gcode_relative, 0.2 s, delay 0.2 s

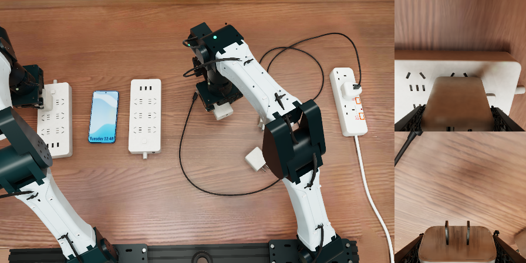R 378 -42 81, -13 -5 -99, 39 -92 0, 47. L 415 437 72, 3 0 -100, 99 10 3, 47. Camera 47 29 905, 30 -1 -95, -3 -100 0

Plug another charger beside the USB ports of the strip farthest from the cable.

T1 G91 G1 X0.5 Y0.4 Z0.2 A0.0 B0.0 C0.0 S3.3
T2 G91 G1 X0.2 Y0.0 Z0.6 A0.0 B0.0 C0.0 S3.8
